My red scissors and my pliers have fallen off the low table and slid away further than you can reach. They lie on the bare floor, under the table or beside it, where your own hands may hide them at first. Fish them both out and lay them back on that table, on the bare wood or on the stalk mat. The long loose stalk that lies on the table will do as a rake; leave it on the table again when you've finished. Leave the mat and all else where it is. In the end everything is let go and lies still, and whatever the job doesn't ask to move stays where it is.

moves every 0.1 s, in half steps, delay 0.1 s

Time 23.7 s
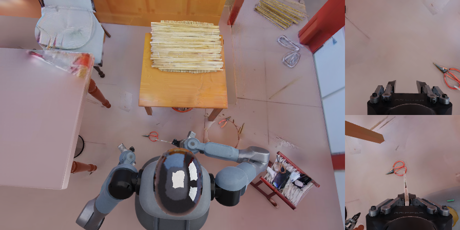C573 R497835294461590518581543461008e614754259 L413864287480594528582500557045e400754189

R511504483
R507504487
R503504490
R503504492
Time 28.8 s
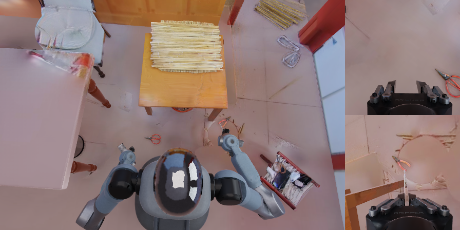C573 R588824313515590540477542413008e616752202 L413864287480594528582500557045e400754189

R551506536508526499492e429566494
R541508533508524501492
R547506538510524501493
R547506536510524501492e436550507
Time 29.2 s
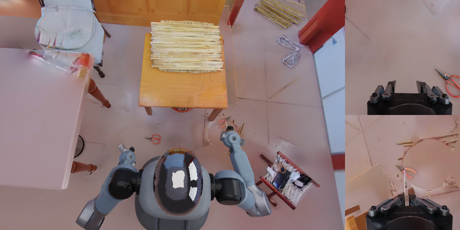C573 R597827319521589540461545420008e606762202 L413864287480594528582500557045e400754189

R532502524508516499492e432548501
R522502518506514502492
R528498522506514500492
R528498522506514500492e443536513
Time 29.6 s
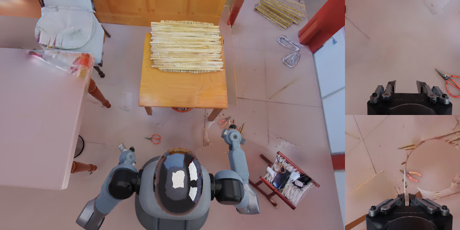C573 R603829323526588541451548427008e595770203 L413864287480594528582500557045e400754189

R524498518506512500493e429540510
R517500515506510502492
R521496516506510500492
R519498517506510500492e451524516
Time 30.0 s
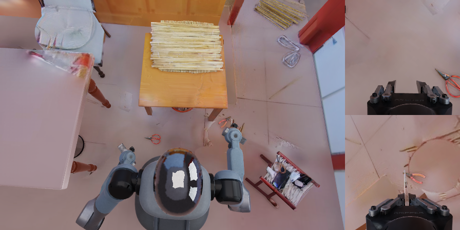C573 R606830325528587541447549431008e587775205 L413864287480594528582500557045e400754189

R519498517506510500492e443526519
R513498511504508500492
R513492509
R509492507
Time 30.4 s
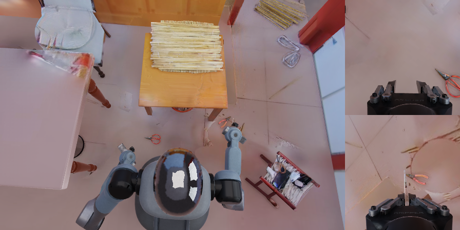C573 R608831327530586541444551434008e580778207 L413864287480594528582500557045e400754189

R506494506
R506494506
R506494506
R506494506
R508494505
R506494504
R504496502
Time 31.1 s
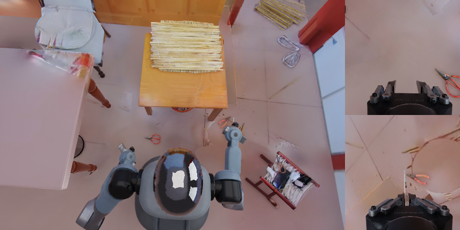C573 R609830327530586541444551435008e579778207 L413864287480594528582500557045e400754189

R504498502
R504498502
R502498502
hold
R502498502
R502498502
R502498502
R502498502
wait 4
R498504498
R496510496
R492514495
R489516493e474506496
